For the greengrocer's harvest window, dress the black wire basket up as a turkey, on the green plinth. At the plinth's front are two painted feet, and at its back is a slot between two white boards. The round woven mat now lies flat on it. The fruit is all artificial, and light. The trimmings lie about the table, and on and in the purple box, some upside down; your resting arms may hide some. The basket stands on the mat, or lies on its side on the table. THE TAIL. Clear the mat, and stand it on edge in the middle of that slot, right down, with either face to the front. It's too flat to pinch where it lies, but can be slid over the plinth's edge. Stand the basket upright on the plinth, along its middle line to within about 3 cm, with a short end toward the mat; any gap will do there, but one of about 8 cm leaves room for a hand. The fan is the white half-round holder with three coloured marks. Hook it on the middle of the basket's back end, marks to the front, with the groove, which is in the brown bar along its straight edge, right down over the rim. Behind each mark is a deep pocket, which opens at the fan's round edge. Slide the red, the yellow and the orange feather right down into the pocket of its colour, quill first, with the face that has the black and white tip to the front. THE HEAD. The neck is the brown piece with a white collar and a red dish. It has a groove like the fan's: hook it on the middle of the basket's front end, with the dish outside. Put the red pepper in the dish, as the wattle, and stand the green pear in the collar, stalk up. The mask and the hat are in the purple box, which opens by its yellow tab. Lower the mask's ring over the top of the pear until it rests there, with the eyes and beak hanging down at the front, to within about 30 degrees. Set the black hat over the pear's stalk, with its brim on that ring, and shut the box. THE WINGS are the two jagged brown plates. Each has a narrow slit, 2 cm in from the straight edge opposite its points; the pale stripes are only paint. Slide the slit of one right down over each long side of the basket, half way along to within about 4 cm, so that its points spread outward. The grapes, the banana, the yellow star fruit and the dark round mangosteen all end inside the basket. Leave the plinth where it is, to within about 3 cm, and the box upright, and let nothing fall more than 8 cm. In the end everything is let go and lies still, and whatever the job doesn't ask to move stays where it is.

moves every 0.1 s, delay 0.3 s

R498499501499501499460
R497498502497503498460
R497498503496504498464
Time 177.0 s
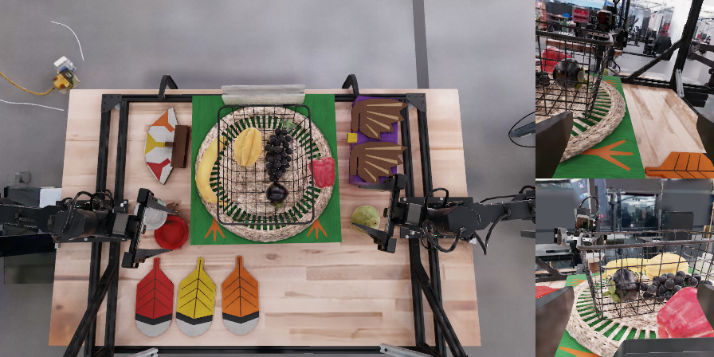C582 R554677259402496521521500598080 L450681243599503489490484402080

R497497503496504498483
R497498504497504497494
R497497503497503498500
R498499503497503498500
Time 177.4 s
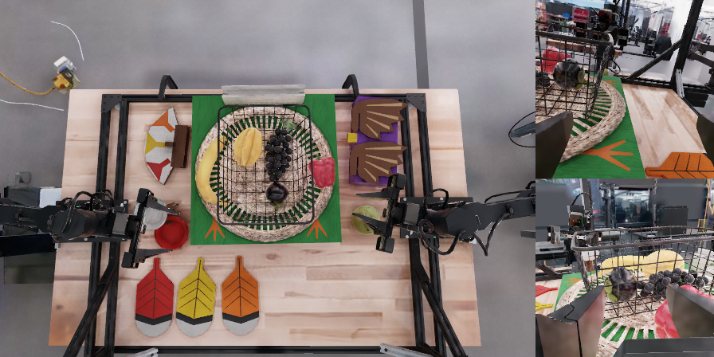C582 R553676260403499525525502597036 L450681243599503490490485402080

R497498502497502498500
R497498503497503498500
R497498503497504498500
R497498502496504498500
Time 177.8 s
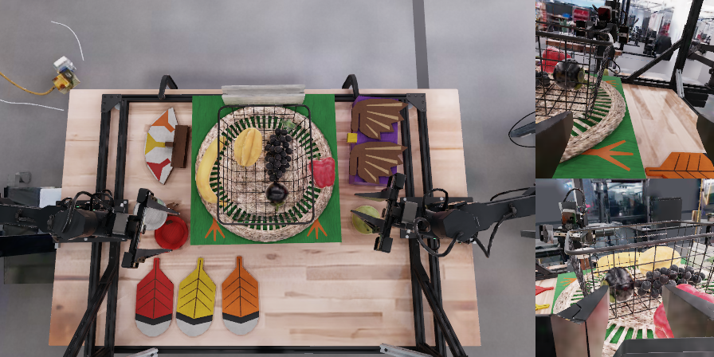C582 R552676260404504528528505596033 L450681243599503490490485402080

R497497503497504498500
R498498503
hold
hold
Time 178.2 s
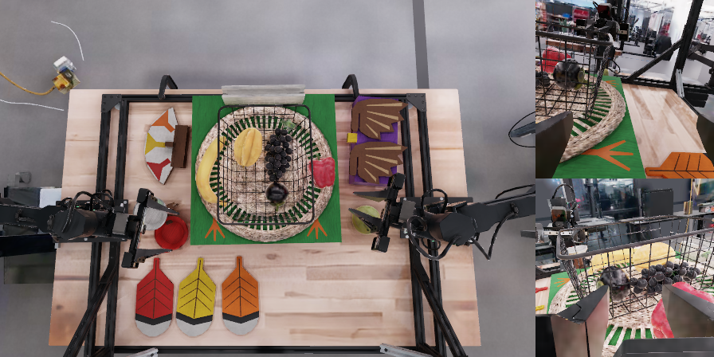C582 R551674261406508533533509594033 L450681243599503490490485402080

hold
hold
hold
R500500500499500500500
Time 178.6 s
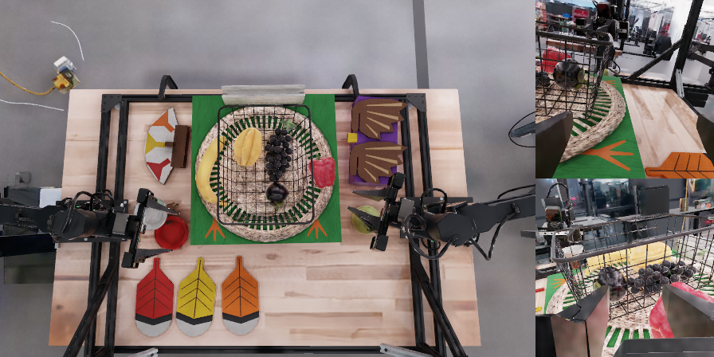C582 R551674262406509534535509593033 L450681243599503490490485402080

R499498501497500499500
R496496502495501497500
R494492502493502495500
R492491503490504493500
R491490504488505492500
R489490505487507491500
R488488506485508490500
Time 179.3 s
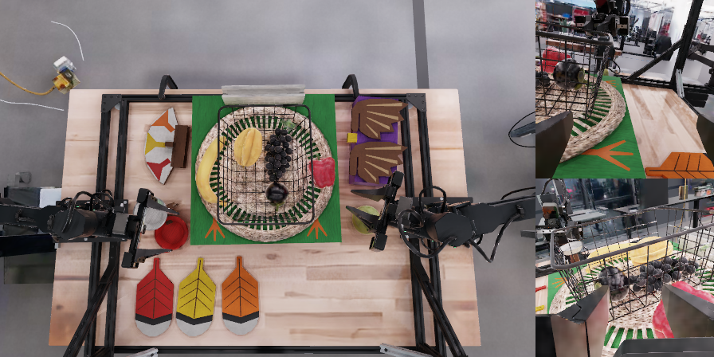C582 R549672263408518535538515591033 L450681243599503490490485402080

R487489507484510489500
R485491508483511489500
R485493509483513489500
R485493510483515489500
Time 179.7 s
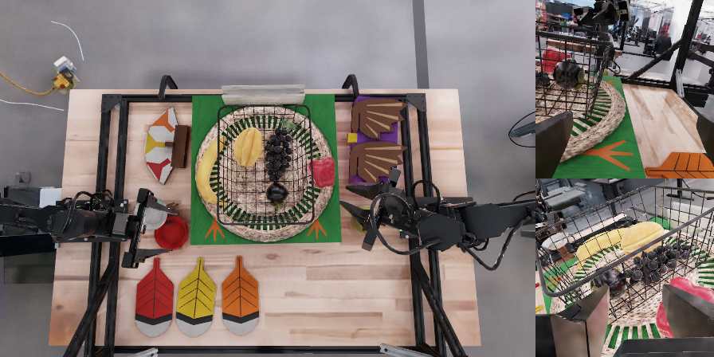C582 R544669265417539540551525582033 L450681243599503490490485402080

R485495510484517489500
R485497511484518489500
R487499512485519489500
R488501511486520490500
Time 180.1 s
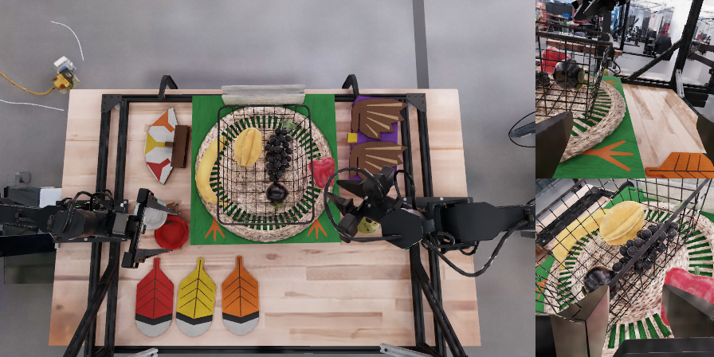C582 R537666269434561544571532563033 L450681243599503490490485402080

R490502511488520491500
R491503511489519492500
R493504510491517492500
R495505509493516493500
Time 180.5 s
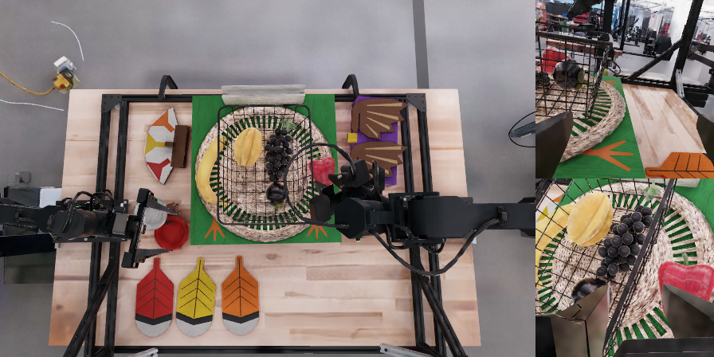C582 R533667273454576546587530538033 L450681243599503490490485402080

R496505508494515494500
R497505506495512495500
R498503505497509497500
R499501503498505498500
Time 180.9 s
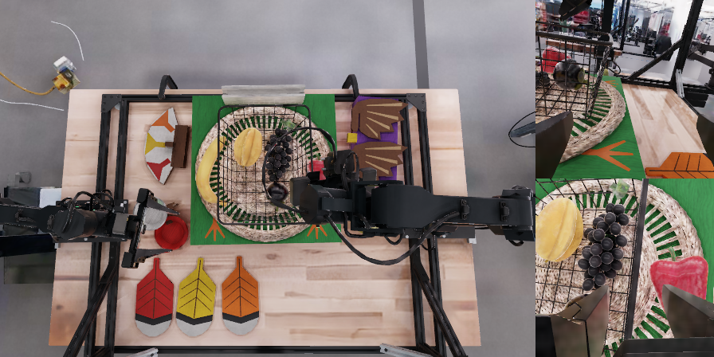C582 R530669277476585546597522511033 L450681243599503490490485402080

hold
hold
hold
hold
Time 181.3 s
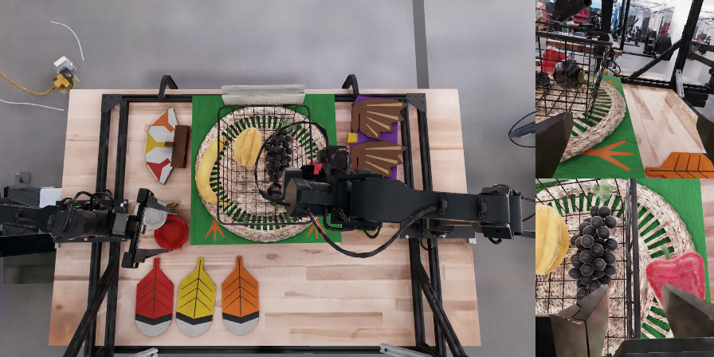C582 R530670278483588545598518502033 L450681243599503490490485402080

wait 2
R498507503
R493521511500500502500
R492533518
R494529517501500502500
R498514508
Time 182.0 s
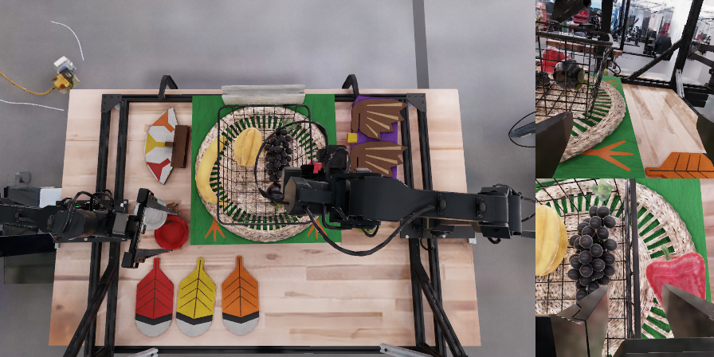C582 R529672279483588545598518502033 L450681243599503490490485402080

R500503502
hold
hold
hold
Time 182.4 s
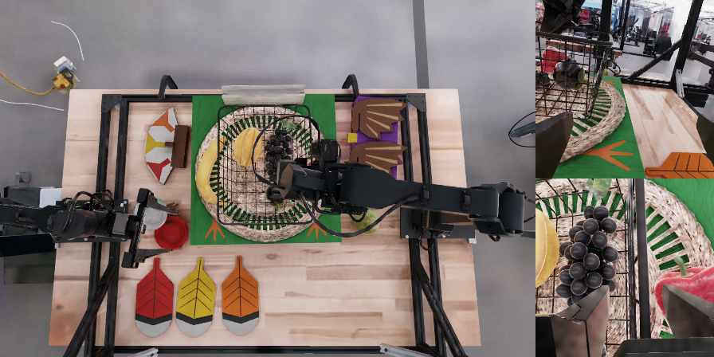C582 R527681284481587545598520502033 L450681243599503490490485402080

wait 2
R499500500500500500467
R499500500500500500467
R500499500500500500480
hold
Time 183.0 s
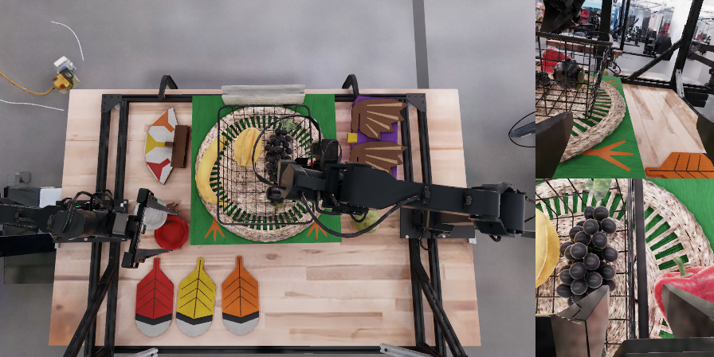C582 R527681284481587545598520502027 L450681243599503490490485402080

hold
hold
hold
hold
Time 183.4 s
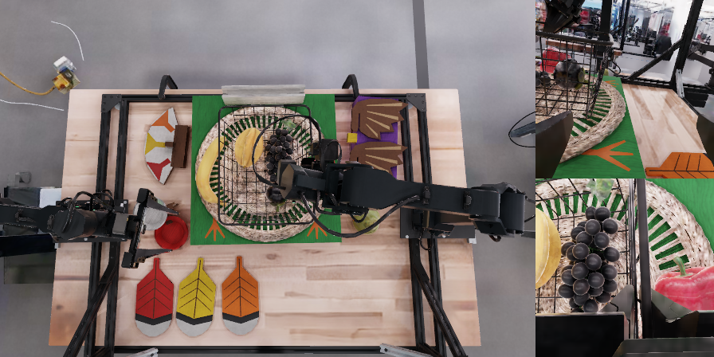C582 R527681284481587545598520502002 L450681243599503490490485402080

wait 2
R500495500
R500489500
R501484500
R500482500
R499487500
R499487500
R500486500
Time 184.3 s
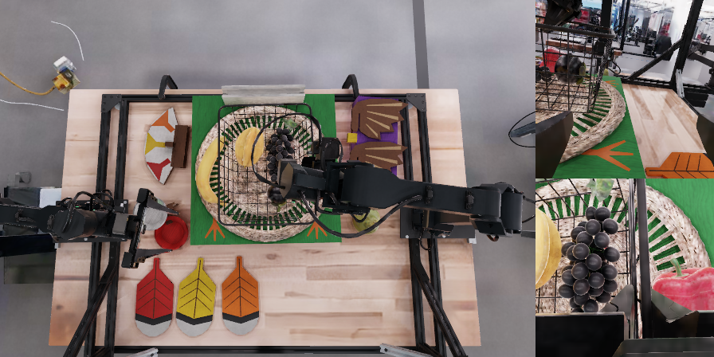C582 R528677284482587545598519502002 L450681243599503490490485402080

R501483500
R500489500
R500494501
hold
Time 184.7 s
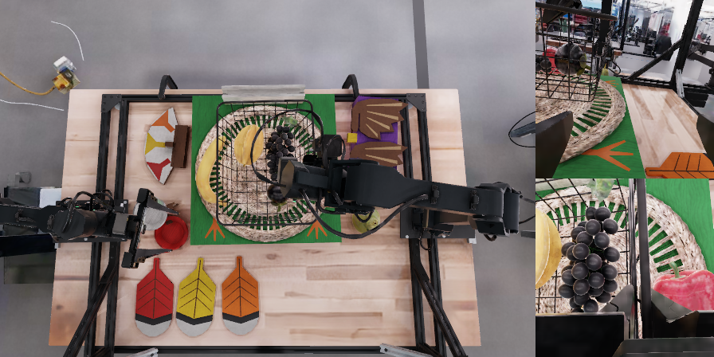C582 R528671284482587545598519502002 L450681243599503490490485402080

hold
R500498500
hold
hold
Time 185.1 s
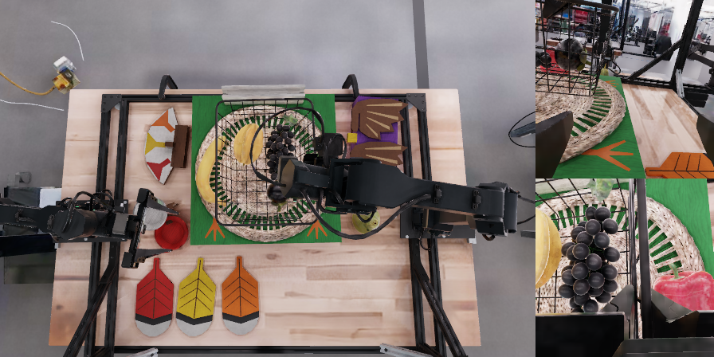C582 R527670284482587545598519502002 L450681243599503490490485402080

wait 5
R500491492502494502499
R500472475507482505499
R503457461511472508499
R505463466510475507499
R504482485505488504499
R501497497
hold
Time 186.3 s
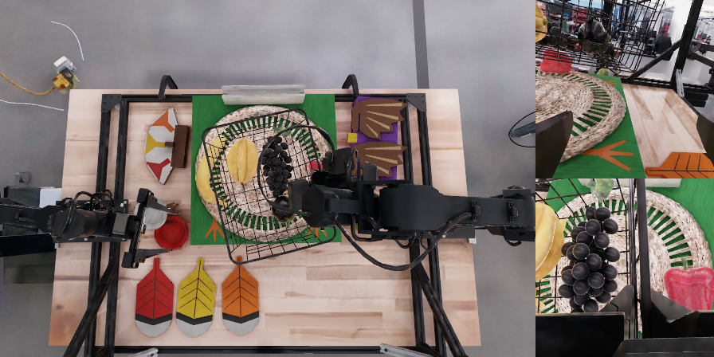C582 R528659274463581545592525530002 L450681243599503490490485402080

hold
hold
hold
R498503494500496499499
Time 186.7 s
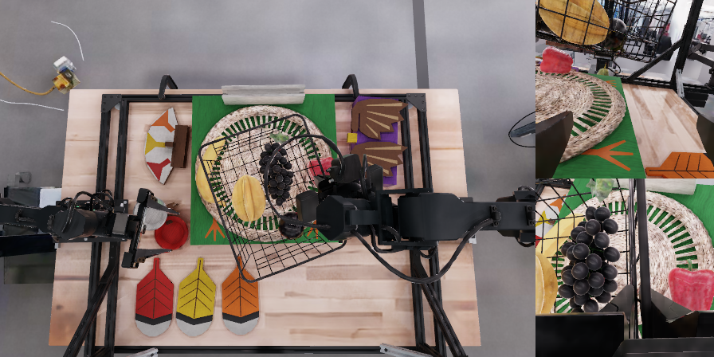C582 R529656272459579545590526536002 L450681243599503490490485402080

R495509478499486498499
R491518458498473498499
R491525441499462498499
R495528430499456499499
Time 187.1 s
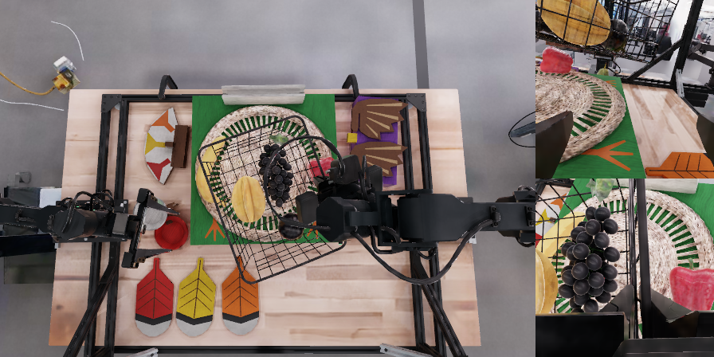C582 R528657270458579544588526539002 L450681243599503490490485402080

R502528428500454501499
R507525434501457502499
R510520446501465503499
R508512467501478503499
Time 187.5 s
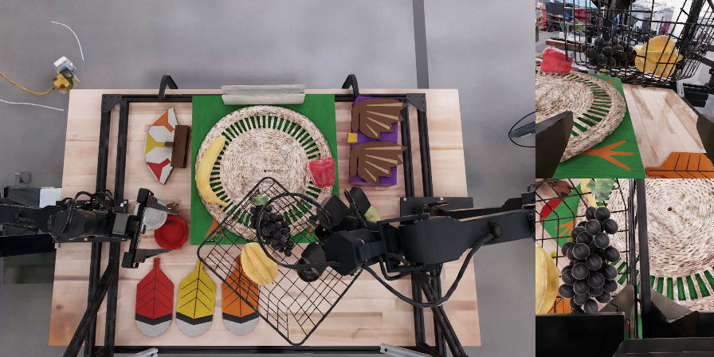C582 R526668243443581510551526582002 L450681243599503490490485402080

R504505487500491501499
R501501497
hold
hold
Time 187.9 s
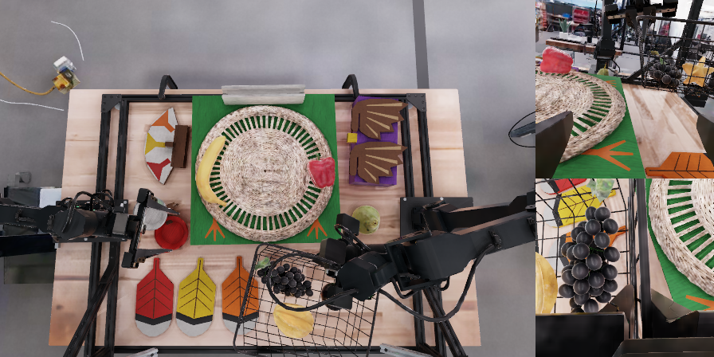C582 R529674229440580491520526594002 L450681243599503490490485402080

hold
hold
R501515498501495497499
R506546496504486492499
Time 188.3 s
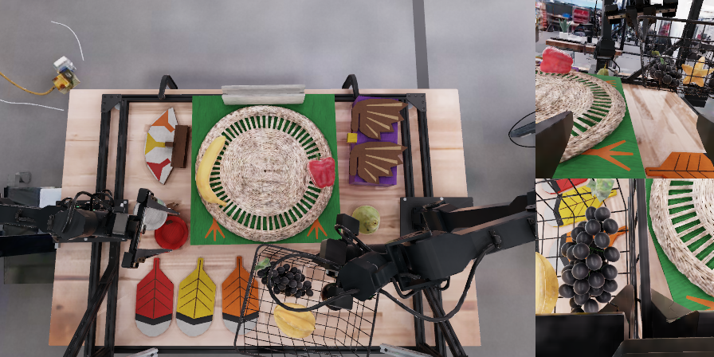C582 R529674229440580491520526594002 L450681243599503490490485402080

R513571496506479488499
R515562497505481490499
R509529499502491495499
R502505500
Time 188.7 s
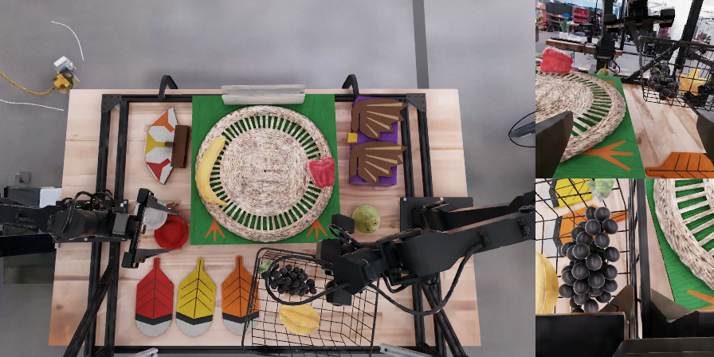C582 R531685228447584486511523597002 L450681243599503490490485402080

hold
hold
hold
hold
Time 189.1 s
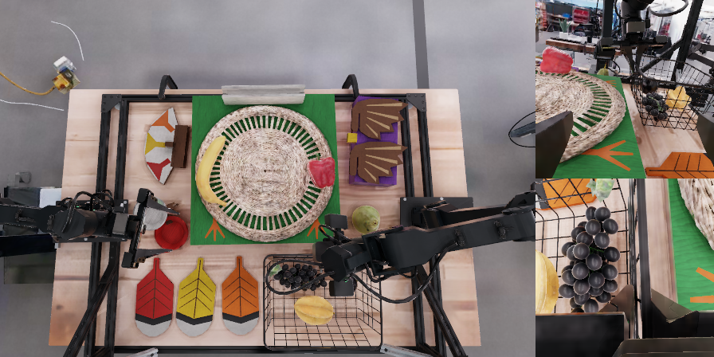C582 R535696227455588482500520598002 L450681243599503490490485402080

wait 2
R499504499
R500508499
R500510500
R501510499
R500509499
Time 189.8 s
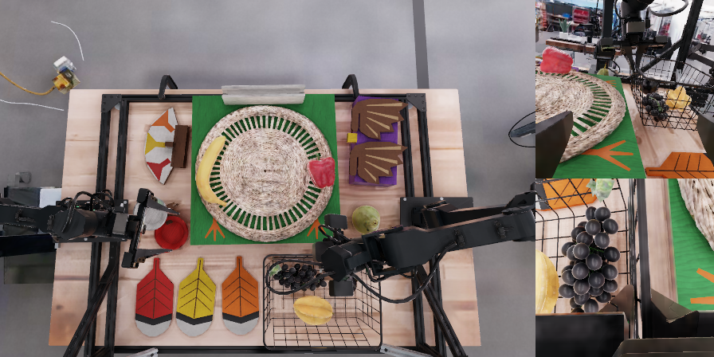C582 R535697227455587482500520598002 L450681243599503490490485402080

R500507499
R500507500
R501506500
R501506500
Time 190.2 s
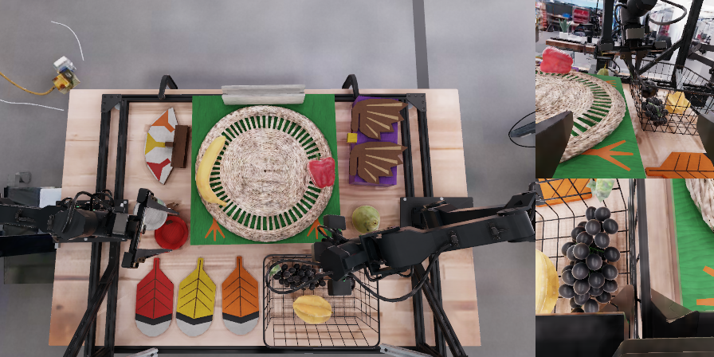C582 R535700227455587482500520598002 L450681243599503490490485402080

R500505500
R500504500
R501505500
R500506500
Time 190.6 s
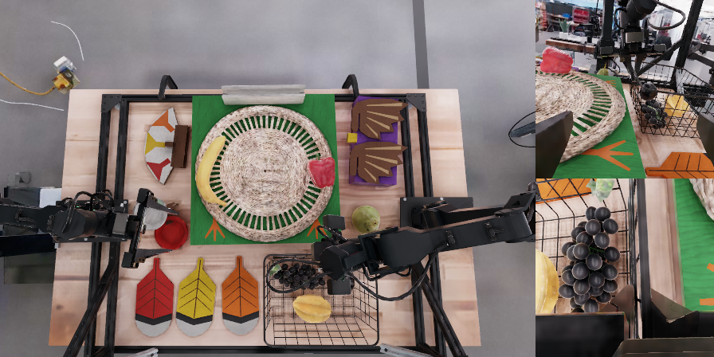C582 R535702227455587482500520598002 L450681243599503490490485402080

R500506500
R500506500
R500505500
R500506500
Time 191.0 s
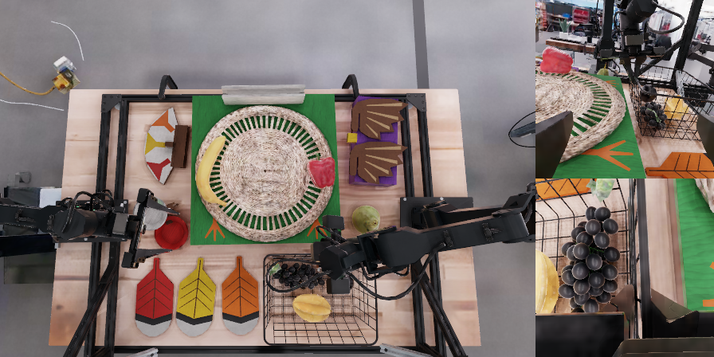C582 R535704227455587482500520598002 L450681243599503490490485402080

R501506500
R501503500
R501502501
hold
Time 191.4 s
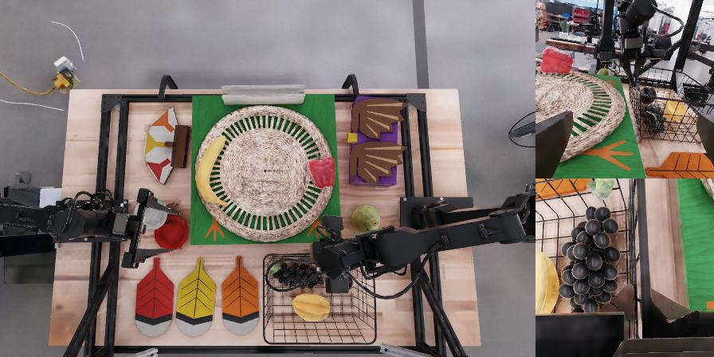C582 R534706227454587482500520598002 L450681243599503490490485402080

R501502500
hold
R501502501
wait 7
R500500499500499500526
R500500500499499501526
R500500500499500501520
hold
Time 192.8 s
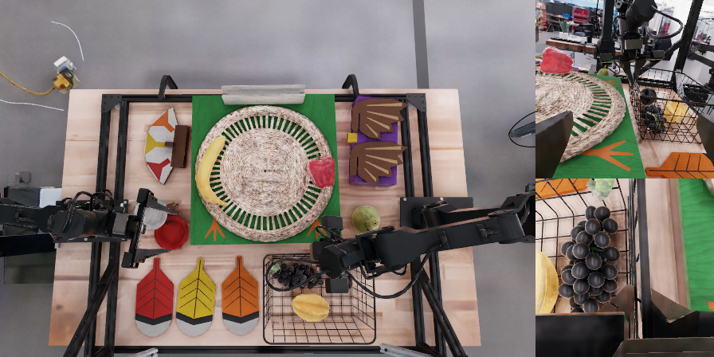C582 R535706227455587482500520598005 L450681243599503490490485402080

hold
hold
hold
hold
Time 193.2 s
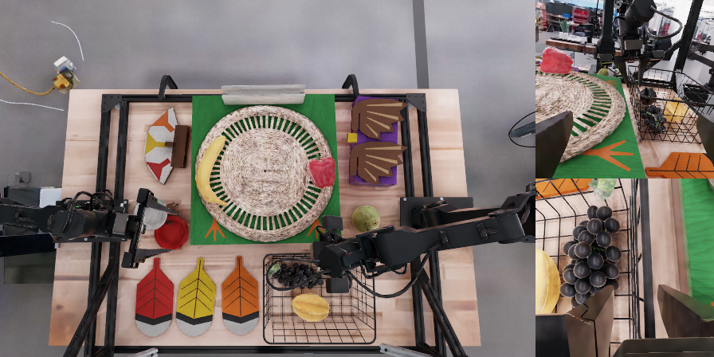C582 R535706226454587481500521598027 L450681243599503490490485402080

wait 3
R503491502
R514474506
R523459510501500499500
R522465509
R513483504
R503497501
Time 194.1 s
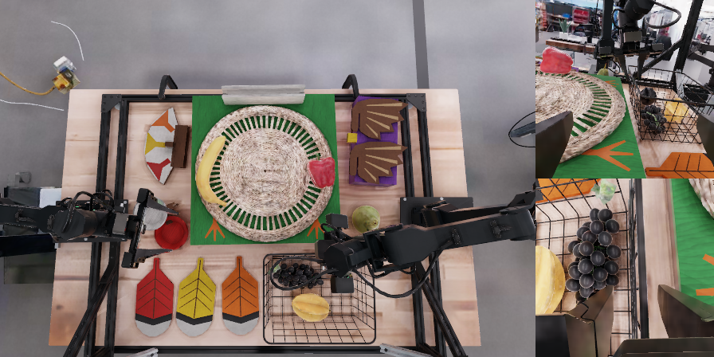C582 R539697229454587482500521598027 L450681243599503490490485402080

hold
hold
hold
hold
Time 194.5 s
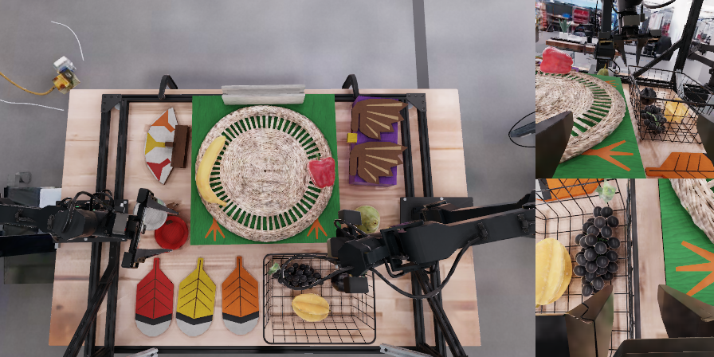C582 R542693230455587482500521598027 L450681243599503490490485402080

L502498508498496504480
L504497515495491509480
L505495520493488512487
L505497521492487512500
L505498522491487512500
L505500521491488513500
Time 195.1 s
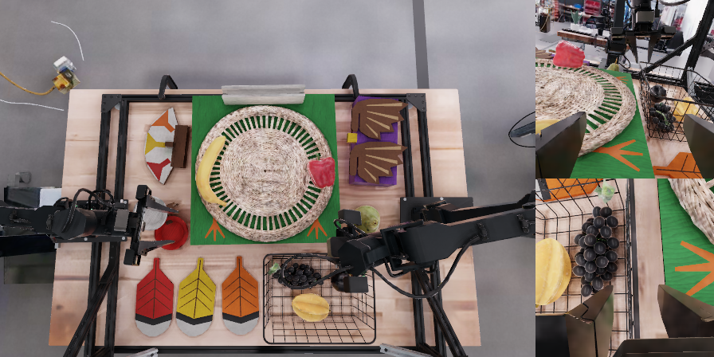C582 R542693230455587482500520598027 L451680248599512500502479402061

L504500521491488513500
L504501520490488512500
L504503519490487512500
L504503519490487513500
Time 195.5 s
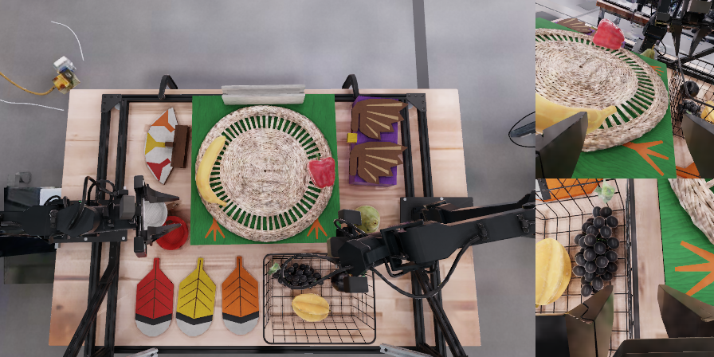C582 R542693230455587482500520598027 L452680256595528512521470407061

L503503519490488513500
L503503519490488512500
L503505518490488513500
L504505519490488513500
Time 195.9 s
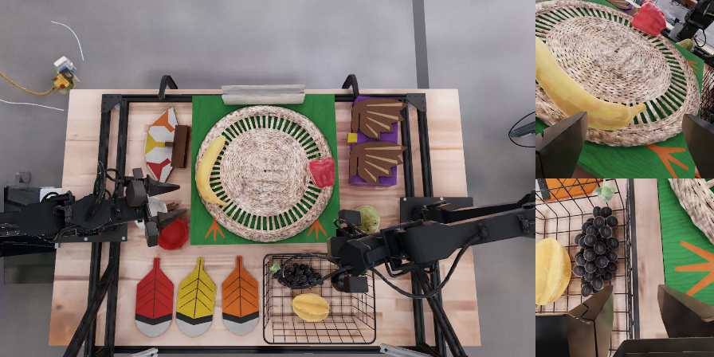C582 R542693230455587482500520598027 L454681264586546523542464417061

L504507520490488513500
L504507518490488512500
L502505510494493507500
L502505509496494506500
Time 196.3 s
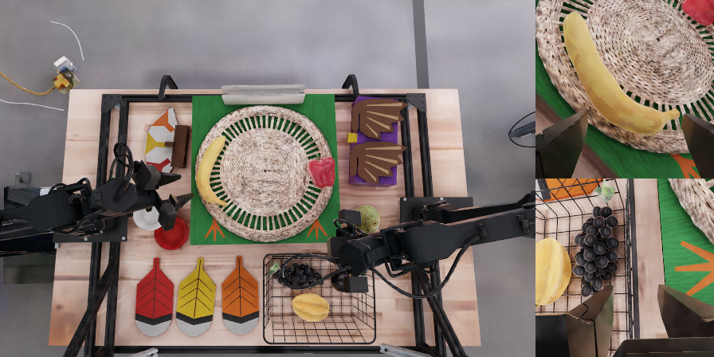C582 R542693230455587482500520598027 L455684271570566529563463431061

L503505510496494507500
L502505511495493507500
L502504508496494506500
L501505506498496505500
